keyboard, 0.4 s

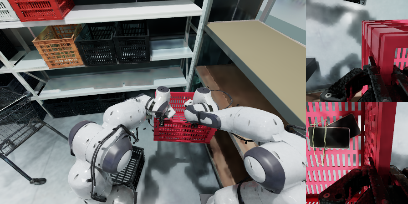R 269 872 577, 1 100 -2, -4 -2 -100, 13. L 49 869 590, 0 100 0, 4 0 100, 14. Camera 1607, -1 73 68, 100 1 0

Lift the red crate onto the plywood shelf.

R> d8 r83 w9 e1 x13 L> d9 r82 w10 e1 x14
